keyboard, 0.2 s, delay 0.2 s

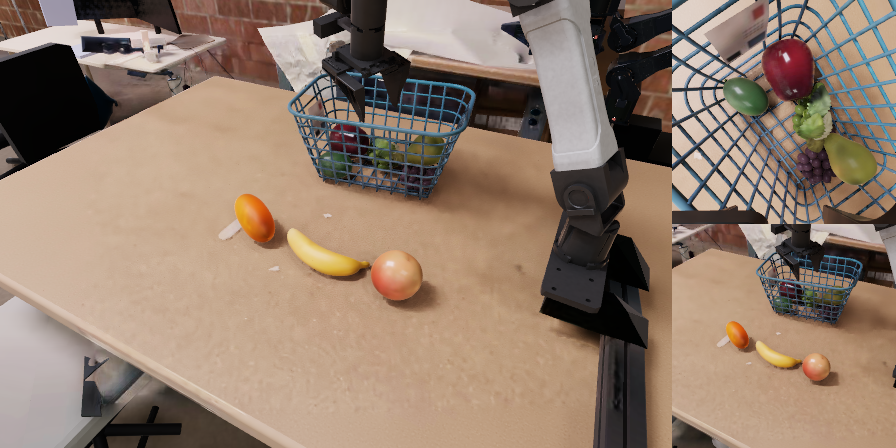R 73 330 745, -1 98 22, 82 -12 56, 74. Camera 515, -1 63 78, 100 2 0

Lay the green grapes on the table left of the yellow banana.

> d4 f21 w5 i2 e1 x1
